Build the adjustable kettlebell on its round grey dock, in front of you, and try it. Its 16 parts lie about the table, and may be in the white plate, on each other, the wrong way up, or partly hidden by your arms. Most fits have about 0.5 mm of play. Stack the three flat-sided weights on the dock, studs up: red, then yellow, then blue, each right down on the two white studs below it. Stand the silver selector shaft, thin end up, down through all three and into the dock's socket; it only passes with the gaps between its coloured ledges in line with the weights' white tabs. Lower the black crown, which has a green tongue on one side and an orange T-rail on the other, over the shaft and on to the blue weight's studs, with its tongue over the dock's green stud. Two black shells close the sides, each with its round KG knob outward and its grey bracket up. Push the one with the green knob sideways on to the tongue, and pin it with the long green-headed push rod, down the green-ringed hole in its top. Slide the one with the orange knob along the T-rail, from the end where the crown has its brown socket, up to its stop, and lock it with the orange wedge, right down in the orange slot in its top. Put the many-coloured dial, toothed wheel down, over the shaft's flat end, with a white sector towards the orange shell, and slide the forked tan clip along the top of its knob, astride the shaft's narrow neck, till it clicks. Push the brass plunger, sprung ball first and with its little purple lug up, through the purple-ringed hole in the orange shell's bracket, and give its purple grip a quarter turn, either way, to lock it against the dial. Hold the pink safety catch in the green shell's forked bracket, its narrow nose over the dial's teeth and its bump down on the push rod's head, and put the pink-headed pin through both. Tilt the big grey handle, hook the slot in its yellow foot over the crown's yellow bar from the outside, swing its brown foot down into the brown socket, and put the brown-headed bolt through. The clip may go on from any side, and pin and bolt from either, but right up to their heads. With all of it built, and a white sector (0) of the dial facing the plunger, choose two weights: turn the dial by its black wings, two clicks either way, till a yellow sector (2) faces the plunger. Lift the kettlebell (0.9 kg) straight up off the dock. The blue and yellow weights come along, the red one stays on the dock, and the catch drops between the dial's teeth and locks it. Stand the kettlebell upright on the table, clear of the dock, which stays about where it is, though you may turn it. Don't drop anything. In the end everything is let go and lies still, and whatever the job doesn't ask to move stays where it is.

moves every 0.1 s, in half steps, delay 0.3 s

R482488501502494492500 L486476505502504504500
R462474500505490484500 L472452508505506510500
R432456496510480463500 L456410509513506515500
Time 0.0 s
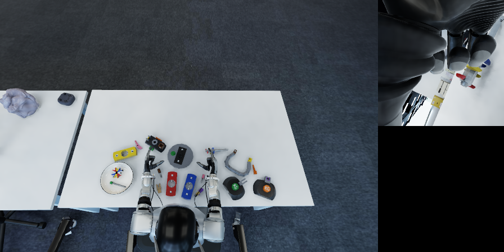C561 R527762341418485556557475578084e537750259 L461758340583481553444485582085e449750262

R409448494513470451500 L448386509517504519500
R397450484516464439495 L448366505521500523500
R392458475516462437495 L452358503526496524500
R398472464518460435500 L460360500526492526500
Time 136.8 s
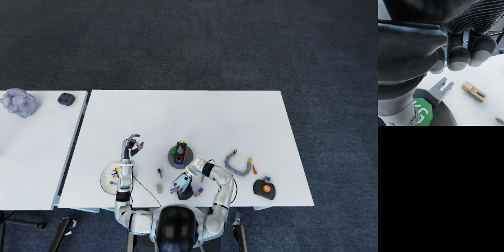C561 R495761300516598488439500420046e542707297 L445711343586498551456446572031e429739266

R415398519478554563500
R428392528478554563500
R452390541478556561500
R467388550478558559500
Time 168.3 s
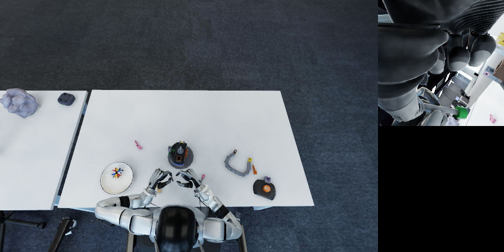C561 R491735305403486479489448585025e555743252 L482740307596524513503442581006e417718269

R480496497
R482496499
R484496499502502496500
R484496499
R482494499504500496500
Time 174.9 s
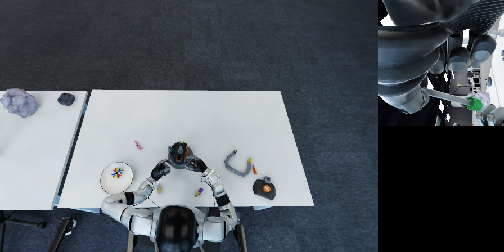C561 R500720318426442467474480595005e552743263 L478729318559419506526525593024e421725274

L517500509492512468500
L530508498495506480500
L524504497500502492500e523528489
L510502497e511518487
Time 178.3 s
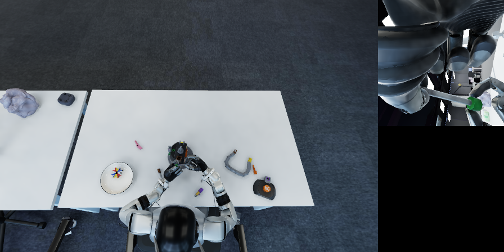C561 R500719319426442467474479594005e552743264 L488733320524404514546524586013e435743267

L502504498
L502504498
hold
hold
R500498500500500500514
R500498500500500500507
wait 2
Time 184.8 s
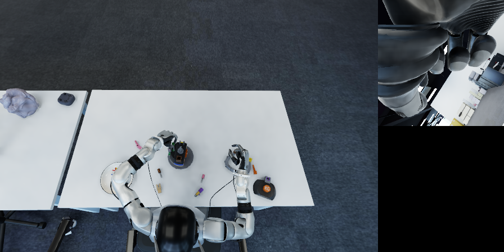C561 R556712336419483557556446563016e566732253 L484730348544586473543506590013e435699297

L495492510
L495492510
L495494510
L496494506
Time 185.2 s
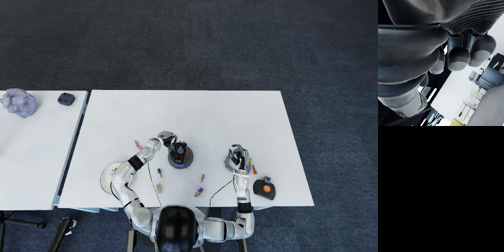C561 R556712336419483557556446563016e566732253 L484731348545586474543505590013e435700297

L498494504
L500496502
hold
hold
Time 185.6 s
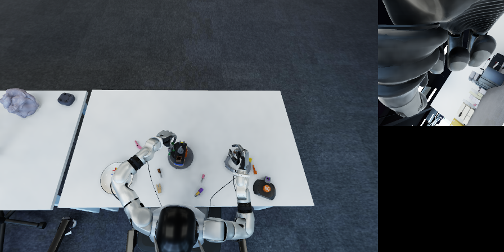C561 R556712336419483557556446563016e566732253 L483731349545586476542504591013e435700297

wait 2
L500504500
L500510498500498502491
L500508498
L500510496
L498508496
L498508496
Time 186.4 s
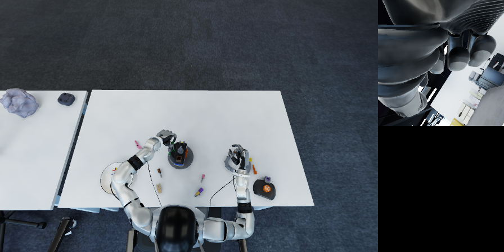C561 R556712336419483557556446563016e566732253 L483731349545586477541503591013e435700297

L498508496
L498508498
L498508498
L498506498
hold
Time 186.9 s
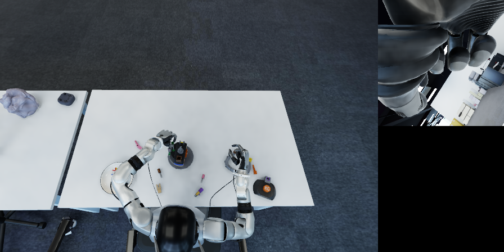C561 R556712336419483557556446563016e566732253 L484731349545586477541503591013e435700297

hold
hold
hold
L500502500
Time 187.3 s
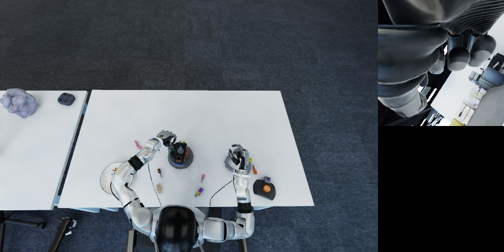C561 R556712336419483557556446563016e566732253 L483732349545586477540504591013e435700297

L500504500
L500504500502500498491
L502504500
L504506498
L504504500
L502508500
L502510500
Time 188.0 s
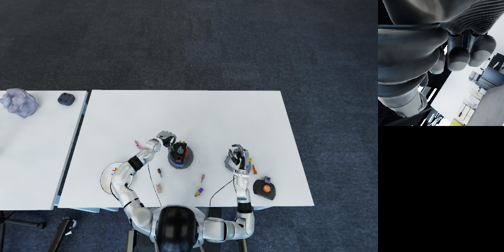C561 R556712336419483557556446563016e566732253 L483733349545586477540503592013e434701297

L502512498
L502514498
L502514498
L502516498
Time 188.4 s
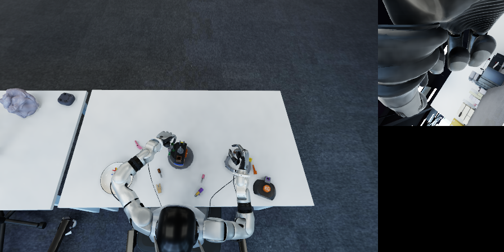C561 R556712336419483557556446563016e566732253 L483734349546586478540502592013e434702297

L502512498
L502508498
L502504498
L502504498
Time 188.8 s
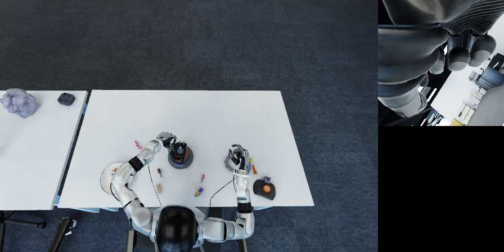C561 R556712336419483557556446563016e566732253 L483735349546586478540502592013e434702297

L502504498
L502504498
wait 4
L502506498
L502512496
L500522496
L500530496
L502534498
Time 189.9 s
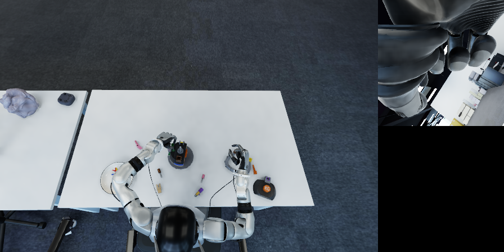C561 R556712336419483557556446563016e566732253 L483736349546586478540502592013e434703297

L502532498
L500528498
L500520498
L502518500
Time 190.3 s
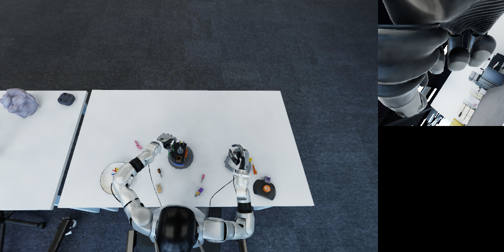C561 R556712336419483557556446563016e566732253 L483741349546586478540502592013e434705297

L500520498
L500514498
L500512498
L500514500
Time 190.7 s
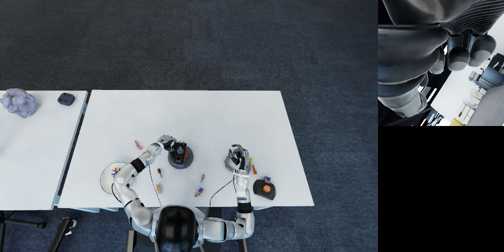C561 R556712336419483557556446563016e566732253 L483744349546586478540502592013e435707297

L500512500
L500508498
hold
hold
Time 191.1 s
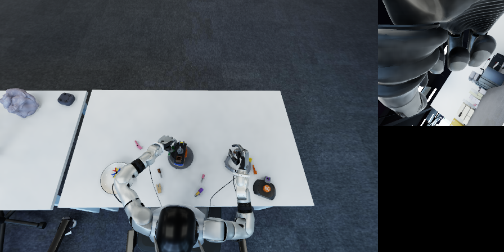C561 R556712336419483557556446563016e566732253 L483746349546586478540502592013e435708297

hold
hold
L500500498500500502514
hold
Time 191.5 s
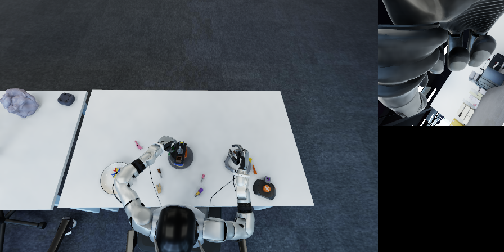C561 R556712336419483557556446563016e566732253 L483747349546586478540502592013e435708297

hold
L498496506504498500492
L498494506504498498492
L498496506
L498496504
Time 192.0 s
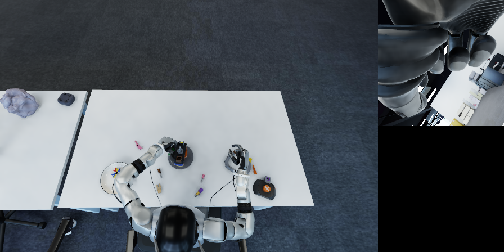C561 R556712336419483557556446563016e566732253 L484748348545586476541504591018e435708297

L498496504
L500496502
L498496502500500500509
L496496502500500500509
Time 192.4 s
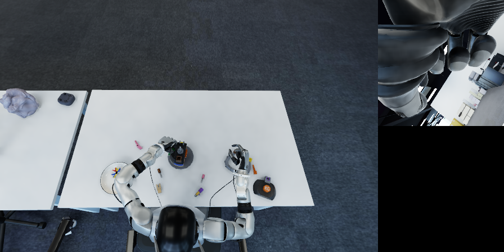C561 R556712336419483557556446563016e566732253 L484748348545586477541503591016e435708297

L504490500
L514482495
L525472490
L537464484
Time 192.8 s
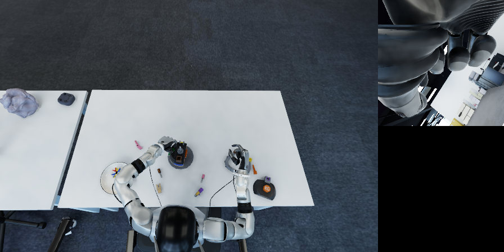C561 R556712336419483557556446563016e566732253 L483747348545586478541502591017e435708297

L527474488
L517488491
L508496496
L508496498
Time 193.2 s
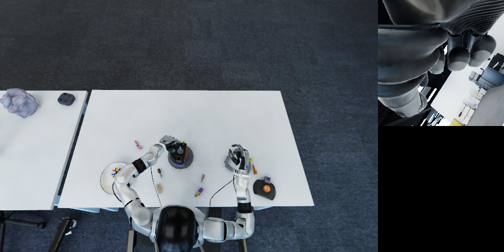C561 R556712336419483557556446563016e566732253 L486743347544587479540501591017e436706298

L508496498
L506496498
L504496498
hold
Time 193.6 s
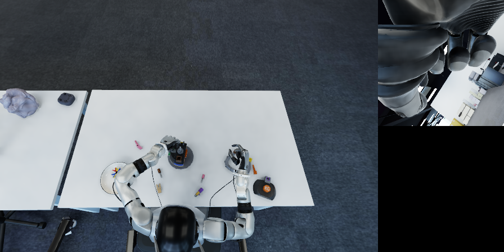C561 R556712336419483557556446563016e566732253 L487742347545587479540502592017e436706298

hold
hold
hold
R509512491491500491500 L484490505502498498500
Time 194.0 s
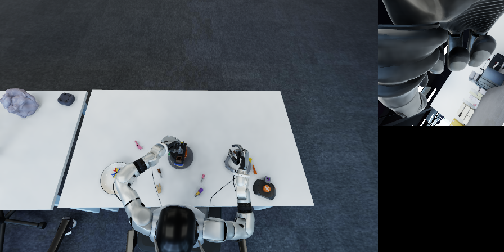C561 R556712336419483557556446563016e566732253 L488742347545587478541502591017e436706298

R519526483485500479500 L471478512504496496500
R538546470470504462508 L480462505513488481500
R550556461463506448508 L498452498522482467500
R563564454454510441511 L494434494529474450500
R569564454454510439509 L482420497534470442500
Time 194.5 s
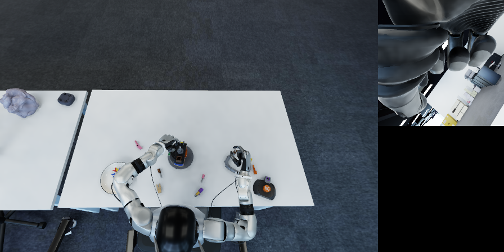C561 R558715334419494558552447567018e568729250 L485739348547586481538499592017e434705296

R577564453454514439512 L452414501538468436500
R583566453454516439509 L432414504540468431500
R589566450452520441511 L404420500542468431500
R595564450452522441509 L389424495542470429500
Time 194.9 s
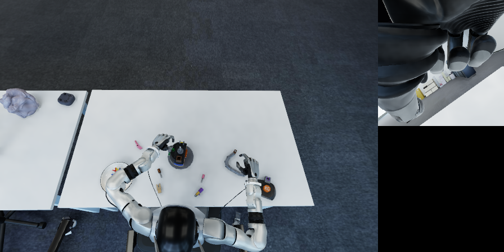C561 R569728325427539556537453580030e572719241 L481729348571570505518475595017e426707290

R599562450450524439511 L383434485542472435500
R601562450450524439509 L383438481542474439500
R603564448448524439505 L400452478535478454500e485512451
R605568443446524439500 L418462477528482464500e490512463
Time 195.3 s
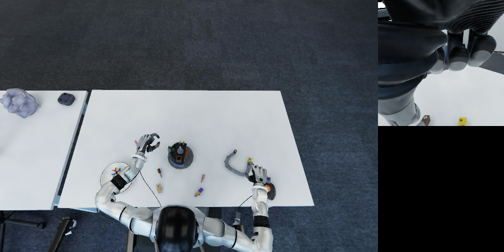C561 R583740316454577544530467589043e573710238 L463719347588533535483454587017e418710277

R605566441446524439500 L453474485517490481500
R602564438446522437500 L478484493509496491500
R589560440448520443500 L490494499
R575554445453516449500 L492504498
